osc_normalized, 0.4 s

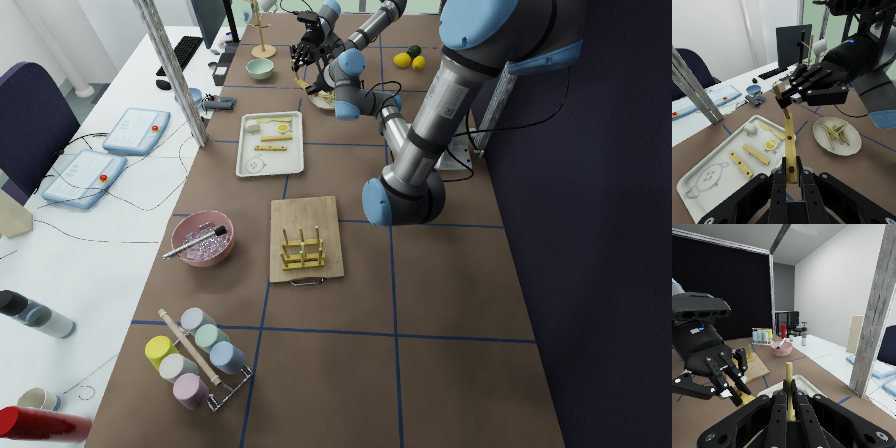R 565 -93 296, 41 87 -29, 90 -43 -1, 9. L 494 -23 248, 46 -57 -68, -77 -63 0, 18. Camera 357 1109 1015, 3 -57 -82, -100 -4 -1

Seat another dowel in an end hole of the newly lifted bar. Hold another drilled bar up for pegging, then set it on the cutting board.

[-0.014, -0.053, -0.009, 0.234, -0.072, -0.006, 1.00, 0.000, 0.000, 0.000, 0.000, 0.000, 0.000, 1.00]
